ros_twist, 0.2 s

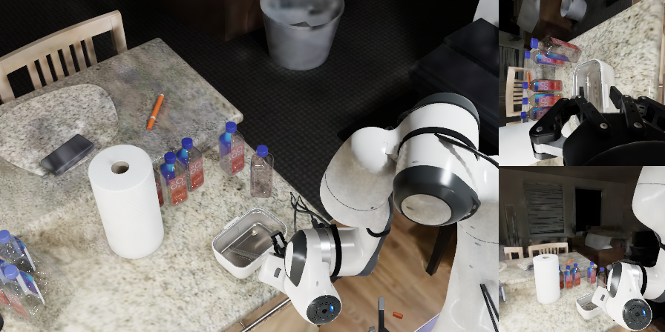R 442 98 111, 76 -35 -55, -60 -4 -80, 48. Camera -168 702 1365, 51 -43 -75, -64 -77 0

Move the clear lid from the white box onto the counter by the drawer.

twist: {linear: {x: 0.006, y: 0.003, z: -0.006}, angular: {x: 0.00, y: 0.00, z: 0.00}}
gripper: {position: 0.008}
